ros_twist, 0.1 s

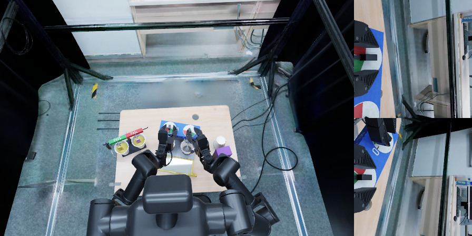R 451 -137 242, 84 27 -47, 31 -95 0, 34. L 493 -9 215, 85 -14 -51, -17 -99 0, 41. Camera 9 -38 1379, 42 -1 -91, -5 -100 -1

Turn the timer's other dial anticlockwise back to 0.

right_twist: {linear: {x: 0.000, y: 0.000, z: 0.000}, angular: {x: 0.00, y: 0.00, z: 0.00}}
right_gripper: {position: 0.034}
left_twist: {linear: {x: -0.012, y: -0.021, z: 0.004}, angular: {x: -0.04, y: 0.03, z: -0.49}}
left_gripper: {position: 0.042}
